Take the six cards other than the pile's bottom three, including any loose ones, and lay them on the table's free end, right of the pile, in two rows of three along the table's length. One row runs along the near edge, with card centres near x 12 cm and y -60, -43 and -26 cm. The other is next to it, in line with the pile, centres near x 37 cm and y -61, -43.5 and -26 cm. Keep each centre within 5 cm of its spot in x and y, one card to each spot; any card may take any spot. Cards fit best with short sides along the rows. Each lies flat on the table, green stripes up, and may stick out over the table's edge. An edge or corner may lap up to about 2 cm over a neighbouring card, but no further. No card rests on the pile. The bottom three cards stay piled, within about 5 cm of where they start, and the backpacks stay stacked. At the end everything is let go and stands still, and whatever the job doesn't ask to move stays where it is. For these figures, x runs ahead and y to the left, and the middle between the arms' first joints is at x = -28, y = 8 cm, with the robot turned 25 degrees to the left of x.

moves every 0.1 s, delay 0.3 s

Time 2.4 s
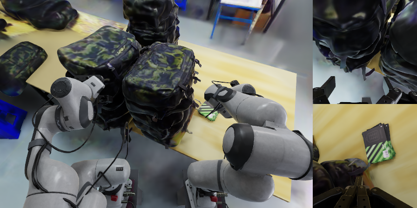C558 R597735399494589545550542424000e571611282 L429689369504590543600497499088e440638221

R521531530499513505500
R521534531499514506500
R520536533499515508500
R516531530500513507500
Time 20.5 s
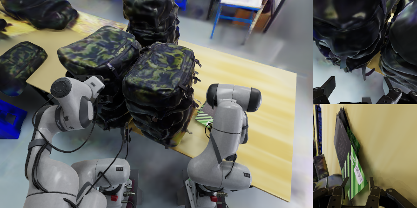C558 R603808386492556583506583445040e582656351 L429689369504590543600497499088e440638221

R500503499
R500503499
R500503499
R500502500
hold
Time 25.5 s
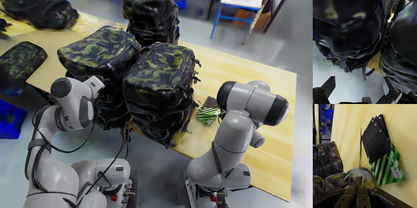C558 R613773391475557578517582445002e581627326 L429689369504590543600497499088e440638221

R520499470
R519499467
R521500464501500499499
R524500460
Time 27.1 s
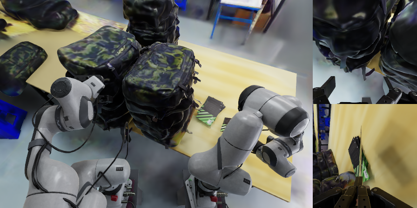C558 R641773354478558578514581444002e599631321 L429689369504590543600497499088e440638221

R523502471501499499499
R526502467
R522502474
R524502472
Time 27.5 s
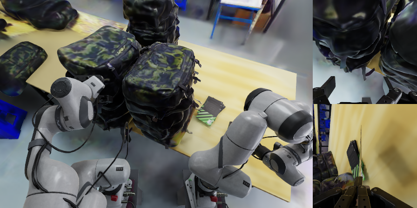C558 R648773345479558579513582444002e604633319 L429689369504590543600497499088e440638221

R525502470501499498499
R528502466e524514488
R522502473
R523501472
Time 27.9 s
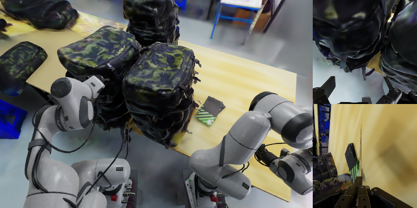C558 R656773335479557579512582444002e611637318 L429689369504590543600497499088e440638221

R525501471501499498499
R528502468
R523502475
R524502473
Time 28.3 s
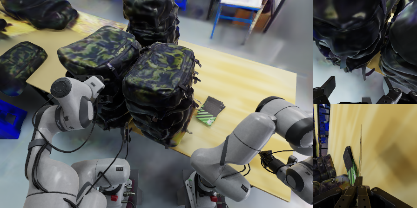C558 R662773326481558579512582443002e616640315 L429689369504590543600497499088e440638221

R525502470
R529501465501498499499
R524501473
R525501471e519515481
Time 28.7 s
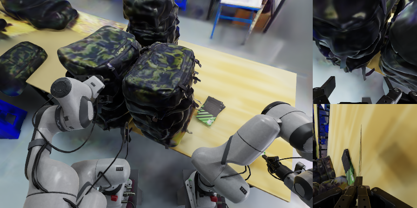C558 R668773317481558579511582443002e621643312 L429689369504590543600497499088e440638221

R526502470501499499499e519515479
R530501466
R525501476
R526501475
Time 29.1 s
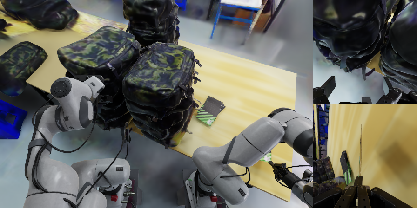C558 R676774306482558579512581443002e627648307 L429689369504590543600497499088e440638221

R527502474
R531502469501499500499
R526502477
R527502474
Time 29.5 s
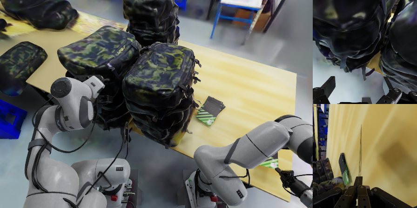C558 R681773298483558580512581443002e631651302 L429689369504590543600497499088e440638221

R529502473
R533502468501500500499
R527501476e511516471
R525508477e512520469
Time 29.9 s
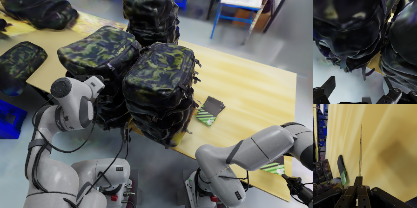C558 R688774289483558579511581443002e635656297 L429689369504590543600497499088e440638221

R525515478
R523528482
R519538485
R514532493
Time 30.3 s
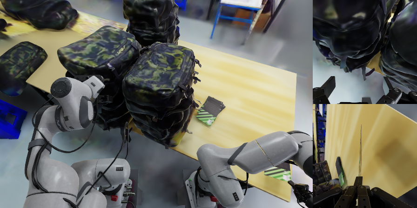C558 R695776279484559579511581442002e639662289 L429689369504590543600497499088e440638221

R514534493
R516535492502500498499
R518538489502500497498
R518544487501501497498
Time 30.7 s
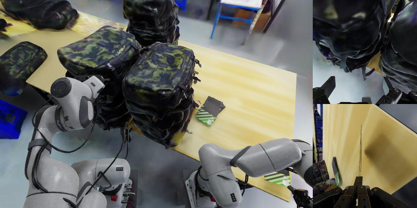C558 R696785275482559579509581442002e642670284 L429689369504590543600497499088e440638221

R517538490501500496498
R517537493501500496497e503531480
R517534496500500496496
R517532497500500496496
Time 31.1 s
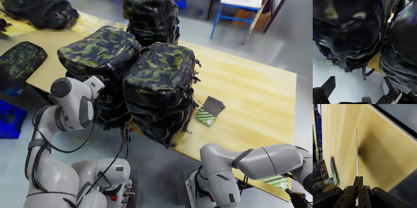C558 R697793271481557580508582444003e644677279 L429689369504590543600497499088e440638221

R517527497499500496496
R517525497498500496495
R517523498498500496495
R517522498498501496495
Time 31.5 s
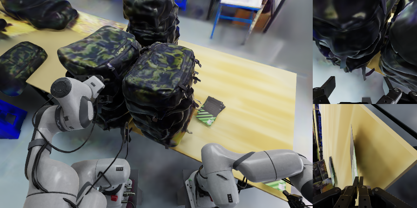C558 R697801270481555581508583446005e645684275 L429689369504590543600497499088e440638221

R517522498498501496495
R516522498498502496495
R517522497498502495495
R517520497497502495495
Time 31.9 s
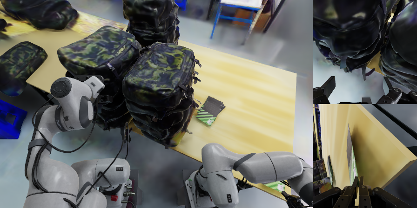C558 R697804269480555581509584446006e645688273 L429689369504590543600497499088e440638221

R517517498497502495494
R518515498497502495494
R518513499497502495494
R518512499497502495494
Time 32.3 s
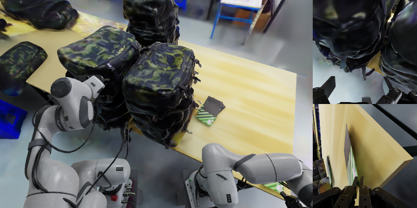C558 R697806269480555581509584446006e646690272 L429689369504590543600497499088e440638221

R518512499498502495494
R518511499498502495494
R516509499498502496494
R512506498498502497493
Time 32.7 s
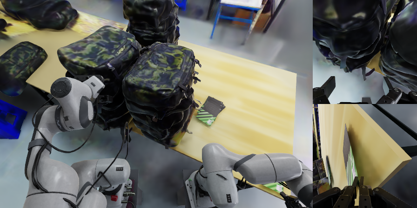C558 R697807269480555581509583446007e646691272 L429689369504590543600497499088e440638221

R507503498
R503500498
R501499498
hold
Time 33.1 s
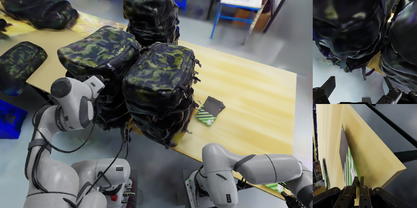C558 R701810269483557580511582444007e645692272 L429689369504590543600497499088e440638221

hold
hold
hold
hold
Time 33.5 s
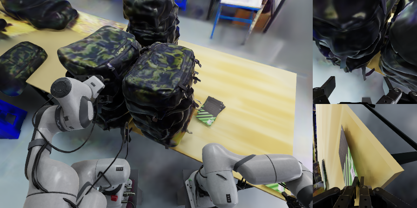C558 R702810268484557580511582444007e645692272 L429689369504590543600497499088e440638221

hold
R499497498500499500533
R499494496500499501533
R499492494501499501531
R498489494502499501522
R499487489502499501514
R498487485502498502505
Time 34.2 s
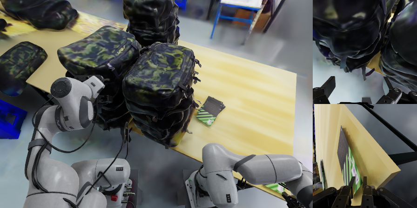C558 R702811267485559580512581443022e645692271 L429689369504590543600497499088e440638221

R498484483502498502500
R496481483502497502500
R494471487503496503500
R492461492503496504500
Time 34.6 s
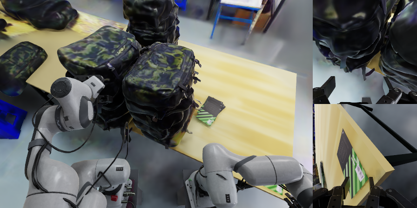C558 R704810264487559580512581442040e645692269 L429689369504590543600497499088e440638221

R486454503503496504500
R481448513503497503500
R471456528503498503500
R463465540504499503500
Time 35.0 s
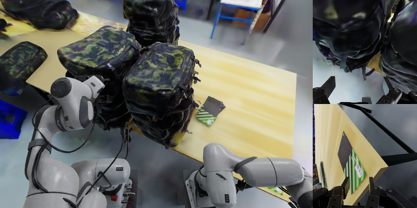C558 R706805258487560579512580441040e645691267 L429689369504590543600497499088e440638221

R456473548504499503500e496447537
R453481550503499502500e494449537
R453484550
R454483552503500499500
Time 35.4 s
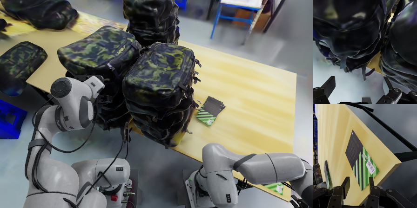C558 R702797262486559579510580442040e645683272 L429689369504590543600497499088e440638221

R462483543503500499500
R463483543503500499500
R464483544504501498500
R463484548504502498500
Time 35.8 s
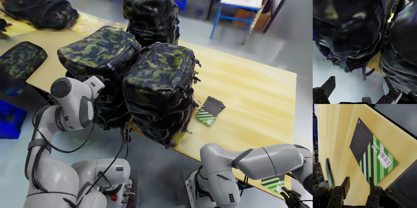C558 R692798273485560579509580441040e644674281 L429689369504590543600497499088e440638221

R469484542504502498500
R468485543504502498500
R467485545504502498500
R465485548504502497500e482463517
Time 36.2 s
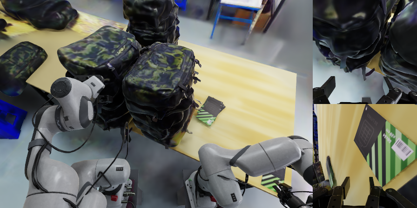C558 R684797283485560579508580441040e642668288 L429689369504590543600497499088e440638221

R469485542503501497500e483466513
R469484543503501498500
R468483545504502498500
R465484548504502498500
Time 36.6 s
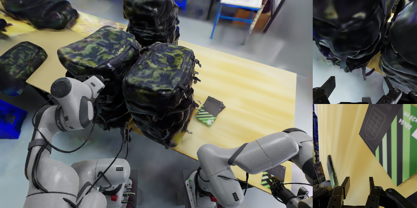C558 R676798292486559579507580441040e639663294 L429689369504590543600497499088e440638221

R468485541503502498500
R467486542503501498500
R466486544503501497500
R464486548503501497500
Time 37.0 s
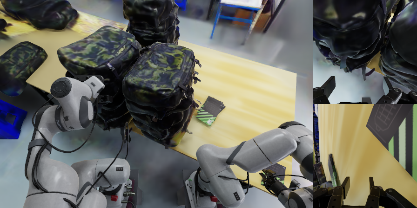C558 R668798303487559580506580441040e635657298 L429689369504590543600497499088e440638221

R468486541503501498500
R466486541503501498500
R466485542503501498500
R463486545503502498500
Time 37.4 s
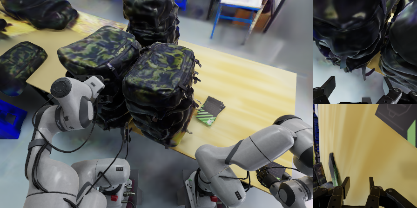C558 R661798313488559580506580441040e632653303 L429689369504590543600497499088e440638221

R467486539503501498500
R466486540503501498500e481476506
R465486541503501498500e480476506
R463486544503501498500
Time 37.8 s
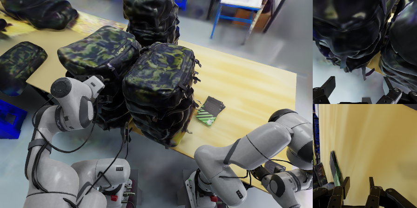C558 R654798323490559580504581441040e628650307 L429689369504590543600497499088e440638221

R467486536502500498500
R466486537502500498500
R465486539502500498500
R462487543502501498500
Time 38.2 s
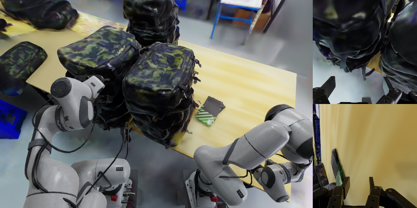C558 R647799332491559580503581441040e626647309 L429689369504590543600497499088e440638221

R466487536502500498500
R465487536502500498500
R465487536502500498500
R463488540502500497500
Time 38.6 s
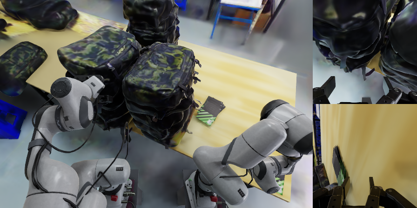C558 R639799343493559581502581441040e621645314 L429689369504590543600497499088e440638221

R467488532
R465488533
R465488534501500498500
R463488538
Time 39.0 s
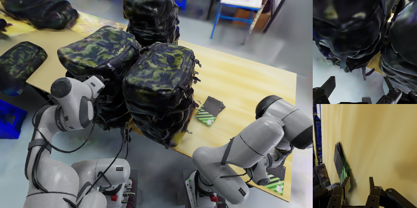C558 R631799353494558581502581442040e618643318 L429689369504590543600497499088e440638221

R467488531
R466489531
R467489532501499498500
R465489535
